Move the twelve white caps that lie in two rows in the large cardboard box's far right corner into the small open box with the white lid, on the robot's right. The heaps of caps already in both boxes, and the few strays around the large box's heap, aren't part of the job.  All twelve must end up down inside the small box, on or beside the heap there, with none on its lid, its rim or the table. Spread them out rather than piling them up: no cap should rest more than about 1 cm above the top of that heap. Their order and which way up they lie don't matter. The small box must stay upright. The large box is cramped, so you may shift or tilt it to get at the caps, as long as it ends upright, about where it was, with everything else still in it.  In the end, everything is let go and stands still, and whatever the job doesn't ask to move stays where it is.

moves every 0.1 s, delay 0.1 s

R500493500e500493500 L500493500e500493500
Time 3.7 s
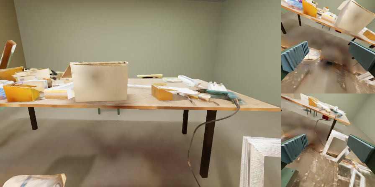C513 R616539293497536593595472514087e686557215 L381538330500536593594469512086e323560294 E500513

R502486500e500486499 L502484500e501485501
R502485501e500483499 L502481499e500483501
R502485501e501482499 L502481499e500482501
R502485501e501481499 L502482499e500482502
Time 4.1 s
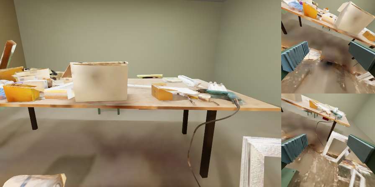C513 R615533293496536593595472514087e686553216 L381533330499537593594469513086e323556293 E500513

R502492501e502487498 L502489500e499488502
R503489500e502485498 L502486500e499486502
R503492500e502489498 L502490499e499489502
R502488500e502485499 L502487499e500486502
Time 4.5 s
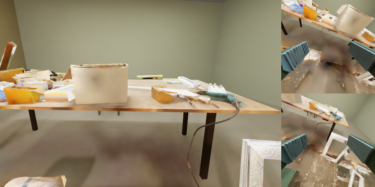C513 R619534296495536593595472515087e691554220 L384534330498537593594469514086e327557292 E500513

R502486501e501481499 L502483500e500483502
R502491501e502486498 L502487500e499487502
R502495500e502491498 L502493500e499492501
R502492500e502488498 L502490499e499489502
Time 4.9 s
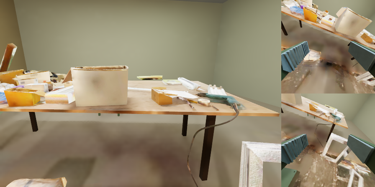C514 R617533288496536593595472514087e687552211 L382533325499537593594469513086e324555288 E500513

R502493501e502488498 L502490499e499489502
R502489501e502485498 L502487500e499486502
R502492500e502489498 L502490500e499490502
R502488500e501486499 L502486500e500486502
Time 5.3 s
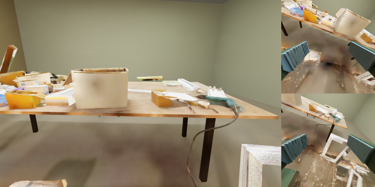C514 R615536290497536593595471514087e686555212 L380536326499537593594470513086e322558289 E500513

R502486501e501483499 L502483499e500483502
R502491501e502487498 L502488499e499487501
R503489500e502485498 L501487500e499486501
R503492500e502489499 L501490500e500490502
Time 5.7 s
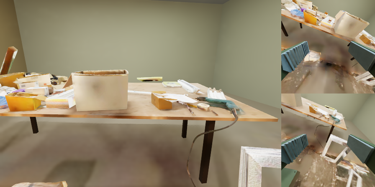C514 R615534289498536593595472513087e684553211 L381534329500537593595469512086e322556293 E500513

R502489501e501485499 L502486500e500486502
R502486501e501482498 L502483499e500482501
R502488500e501485498 L502487499e500486501
R502491500e501486498 L502488499e500487502
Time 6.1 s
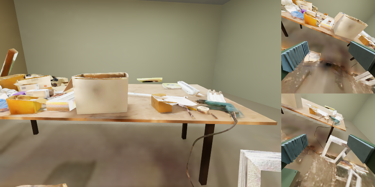C513 R615533288496536593595472514087e685553211 L380533325499537593594469513086e322556288 E500513

R502493501e502489498 L502490500e500489502
R502488501e502485499 L502486500e500486502
R502485500e502482499 L502483499e499482501
R502491501e502486498 L502488499e499486501
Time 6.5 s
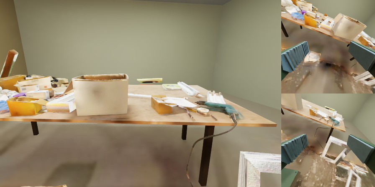C513 R617528292496536593595472515087e688548215 L382528327498537593594469514086e324551289 E500513

R502496501e502492498 L502493500e499492502
R502493500e502489498 L502490500e500489502
R502493500e502489498 L502490500e499489502
R503488500e502485499 L502487500e499486502
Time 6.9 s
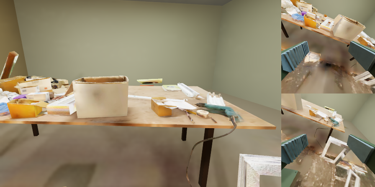C513 R614532290496536593595472515087e685551213 L378532325498537593594469514086e321554287 E500513

R503492501e502489499 L502490499e500489502
R502489501e501485498 L502486499e500486502
R502485500e501482498 L502483500e500483501
R502481500e501479499 L502480500e500480501
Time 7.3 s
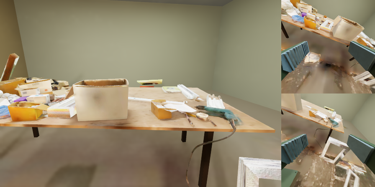C514 R615533289497536593595472514087e685552211 L380533327499537593594469513086e322556290 E500513

R502491501e501486499 L502488499e500487502
R502498501e502493498 L502495499e499493502
R502491500e502487498 L502489500e499488501
R502486500e501482498 L502483500e500482501
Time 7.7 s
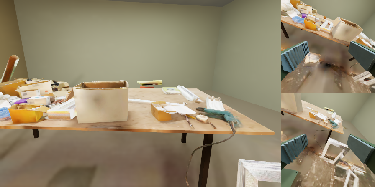C513 R615534291497536593595472514087e685553213 L380534328499537593594470513086e322556291 E500513

R502488500e501486498 L502486500e500486502
R502488501e501486499 L502486499e500486502
R502485501e501483499 L502483499e500483501
R502484501e501480499 L502481499e500481501
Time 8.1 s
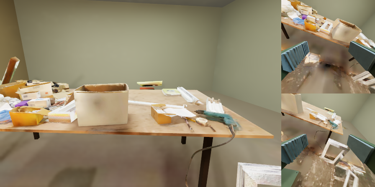C513 R613535290496536593595472515087e684554213 L378535326499537593594469513086e320558289 E500513

R502492501e502486498 L502488499e499487502
R502495500e502492498 L502493500e499492502
R503492500e502489498 L502490500e499489502
R503493500e502489499 L502490500e499489502
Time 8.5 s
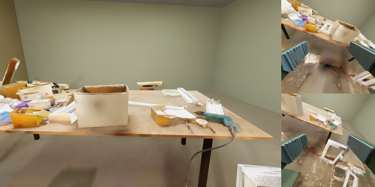C513 R616534292495536593595472515087e687553216 L380534326498537593594469514086e323556288 E500513

R502489500e502485499 L502486500e500486502
R502492501e501488498 L502490499e500489502
R502488501e501485498 L502487499e500486501
R502486500e501482498 L502483500e500483501
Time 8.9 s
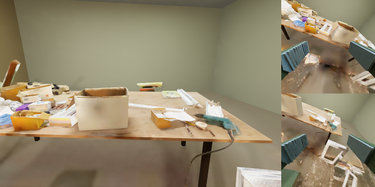C514 R616534291497536593595472514087e687553213 L381534327499537593594469513086e324556291 E500513

R502491500e502486498 L502487500e499487502
R502488501e502485499 L502486499e499486502
R502492501e502488499 L502490499e499490502
R502498501e502493498 L502495499e499494502
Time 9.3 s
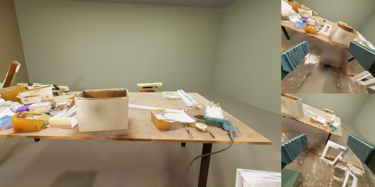C513 R616532291496536593595472515087e687551214 L381532327499537593594469514086e323554290 E500513

R502491500e502488498 L502489500e499488502
R502485500e501483498 L501483500e500483502
R502491501e502486498 L502488499e499487502
R502498501e503492498 L502494499e499493502
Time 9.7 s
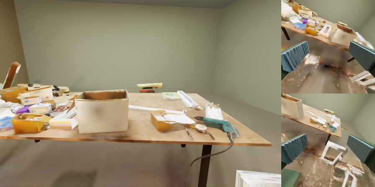C514 R615533290496536593595472515087e685552213 L380533326499537593594469513086e322555289 E500513

R502490500e502487498 L502489500e499488502
R503492500e502489499 L502490500e499490501
R502498501e502493499 L502494499e499493502
R502491500e502487498 L502489500e500488502
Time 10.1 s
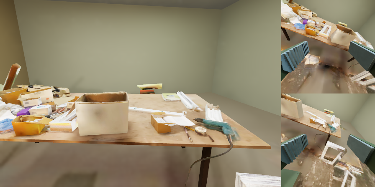C513 R615532290497536593595472514087e685551212 L380532327499537593594470513086e322554290 E500513

R502485500e501482498 L502484500e500483502
R502488501e501485498 L502487500e500486502
R502491501e502486498 L502487499e499487501
R502493500e502489499 L502490499e499489501
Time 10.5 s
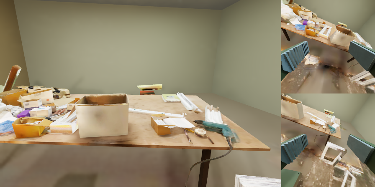C513 R615534290497536593595472514087e685554212 L380534327499537593594469513086e323557290 E500513

R502489500e502485499 L502487500e500486502
R502492501e502489498 L502490500e500490502
R503488501e501486498 L502486499e500486502
R503486500e501483499 L502483499e500483501
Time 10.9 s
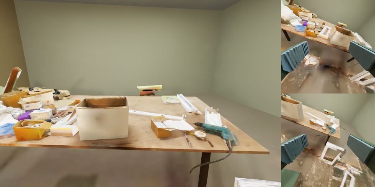C513 R617534290496536593595472515087e689553213 L382534325498537593594469514086e325556288 E500513

R502491500e502486498 L502488500e499487501
R502488500e502484498 L502486500e499486502
R502492501e502488498 L502490499e500489502
R502489501e501485498 L502487499e500486502
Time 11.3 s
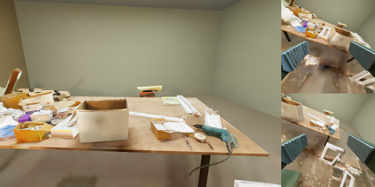C513 R616535289497536593595472514087e686555211 L381535326499537593594470513086e323558289 E500513

R502493500e501489499 L502490500e500490502
R502495500e501493499 L502493500e500494501
R502499501e501496499 L502497500e500497501
R502500501e501497499 L502497500e500498501
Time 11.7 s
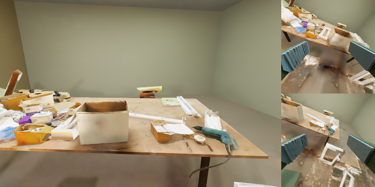C513 R616534290497536593595472514087e687553213 L382534326499537593594469513086e324557290 E500513

R502500500e501497498 L502497499e500497501
R502499500 L501497499
L501498500
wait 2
B504501501
B509503502
B514505502
B517506502
B518507502
B518507502
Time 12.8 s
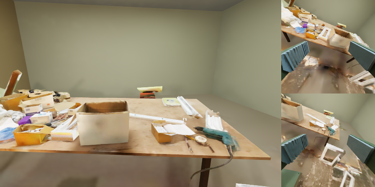C513 R615539290497536593595472514087e686558213 L380539326499536593594469513086e322561290 E500513

B518508503
B518508503
B518508503
B519507503
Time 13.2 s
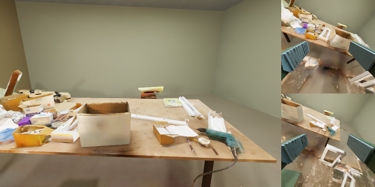C513 R618534294496536593595472515087e689553216 L383533328499536593594469513086e325556292 E500513

B519507502
B519507502
B518508502
B518508502
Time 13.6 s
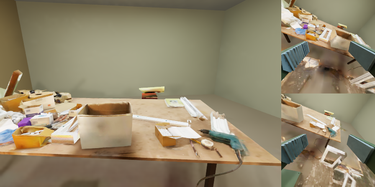C513 R615536290497536593595472514087e686555212 L381536327500536593594469512086e323559291 E500513

B518508503
B518507503
B518507503
B518507503
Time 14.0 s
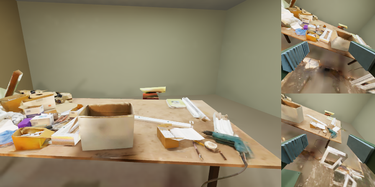C513 R618534295496536593595472515087e689553218 L383533330499536593594469513086e325556293 E500513

B518507502
B519507502
B519508503
B519508503
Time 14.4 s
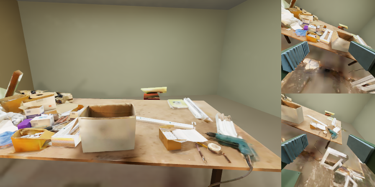C513 R616533292496536593595472515087e687552214 L381532327499536593594469513086e323555290 E500513

B518508503
B518507503
B518507502
B518507502
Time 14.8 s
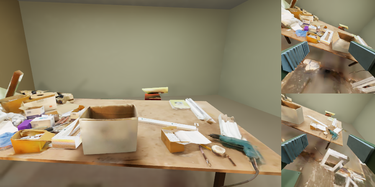C514 R616535290497536593595472514087e687554212 L382535327500536593594469513086e323557290 E500513

B518507502
B518508503
B518508503
B519508503
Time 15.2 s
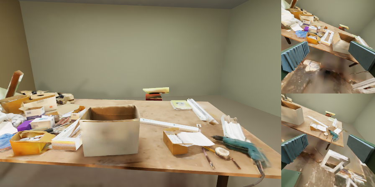C513 R613536293497536593595472514087e684555215 L378536329499536593594469513086e320558292 E500513

B519507503
B519507502
B519507502
B518507502
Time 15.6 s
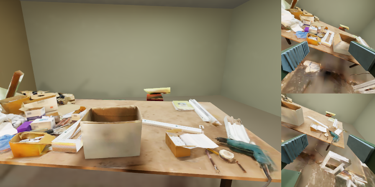C513 R614536289497536593595472514087e685554211 L379535326500536593594469513086e321558289 E500513

B518507503
B518508503
B518508503
B518508503
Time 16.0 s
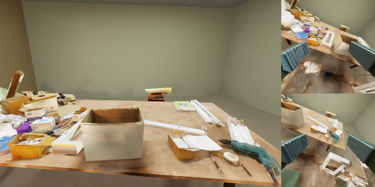C513 R619535293497536593595472514087e690553215 L384534329499536593594469513086e326557292 E500513

B518507502
B519507502
B519507502
B519507503
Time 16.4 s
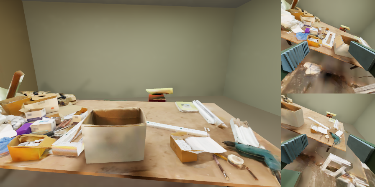C513 R614535294496536593595472515087e685553216 L379534328499536593594469513086e321557291 E500513

B518508503
B518508503
B518508503
B518507503
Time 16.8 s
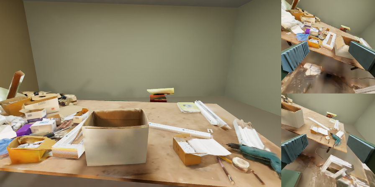C513 R615534290497536593595472514087e686553213 L380534326499536593594469513086e322556289 E500513

B519507502
B519507502
B519507502
B518507502
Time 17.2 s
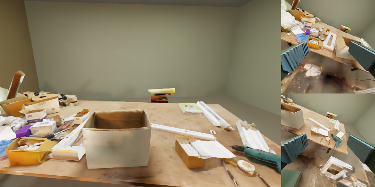C513 R616534291497536593595472514087e686553213 L382534328500536593594469512086e323557292 E500513

B518507503
B518508503
B518508503
B518508503
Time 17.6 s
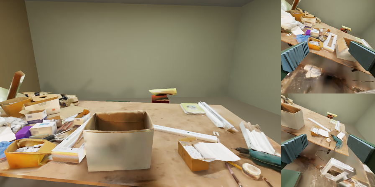C514 R614536289498536593595472513087e684555211 L380536327500536593594469512086e321558291 E500513

B518507503
B518507502
B519507502
B519507502
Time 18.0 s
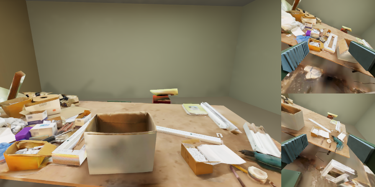C513 R615535292496536593595472515087e686554215 L380535327499536593594469513086e322557290 E500513

B519507503
B519508503
B518508503
B518508503
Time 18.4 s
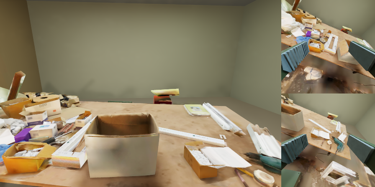C513 R617533288497536593595472514087e688552210 L382533323499536593594469513086e324555287 E500513

B518507502
B518507502
B518507502
B518507503
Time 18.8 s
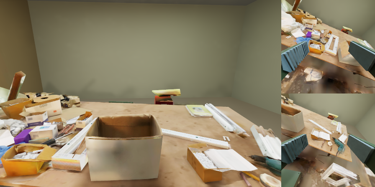C513 R614535292496536593595472515087e685554215 L379534326499536593594469514086e321557289 E500513

B519507503
B519507503
B519508503
B519508503
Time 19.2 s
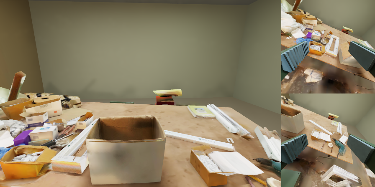C513 R614532295497536593595472514087e684551217 L379532331499536593594469513086e321554295 E500513

B518508502
B518507502
B518507502
B518507503
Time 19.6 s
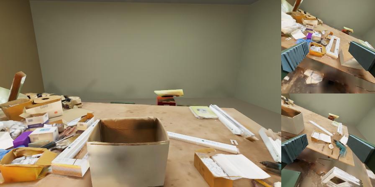C512 R617535292496536593595472515087e688554215 L382535326498536593594469514086e324557289 E500513

B518507503
B518507503
B519507503
B519507503
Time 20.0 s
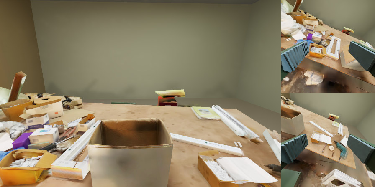C513 R612533291497536593595472514087e683551213 L378532328500536593594469512086e320555292 E500513

B519508502
B519508502
B518508502
B518507503
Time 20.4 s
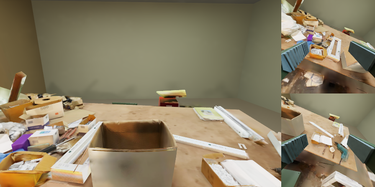C513 R616533291497536593595472514087e686551213 L381532328500536593594469512086e323555292 E500513

B518507503
B518507503
B518507503
B518507502
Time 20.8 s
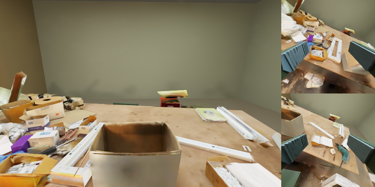C514 R616536290497536593595472514087e687555212 L381536325499536593594469513086e324558288 E500513

B519507502
B519507502
B519508503
B518508503
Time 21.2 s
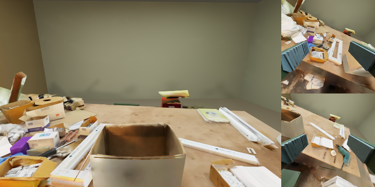C513 R615537292496536593595472515087e686556214 L380536326499536593594469514086e322559289 E500513

B518508503
B518507503
B518507502
B519507502
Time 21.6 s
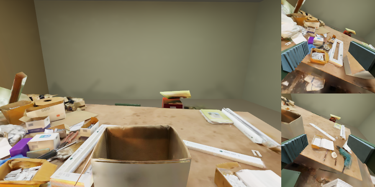C513 R615536291497536593595472514087e686555213 L380536326499536593594469513086e322558289 E500513

B519507503
B519507503
B519507503
B518508503
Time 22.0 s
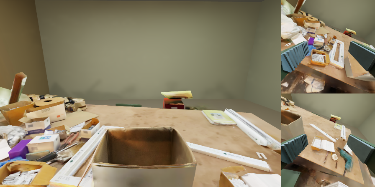C513 R610536290497536593595472514087e680555211 L376535327500536593594469512086e318558291 E500513

B518508502
B518508502
B518507502
B518507502
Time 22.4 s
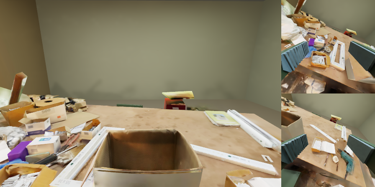C514 R617535293496536593595472515087e689554216 L382535326498536593594469514086e325557289 E500513

B518507503
B519507503
B519507503
B514506502
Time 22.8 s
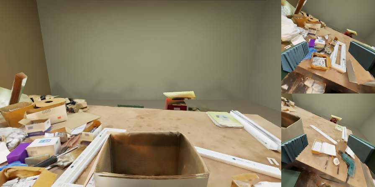C513 R611535290497536593595472514087e681554212 L376535327500536593594469513086e318557290 E500513

B509504501
B505502501
hold
hold
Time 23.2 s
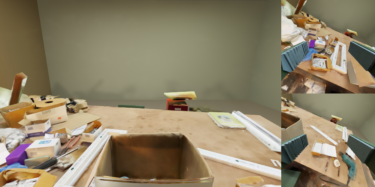C513 R614533292497536593595472514087e685552214 L379532327499536593594469513086e321555290 E499515

hold
hold
E397677
E397677
E443630
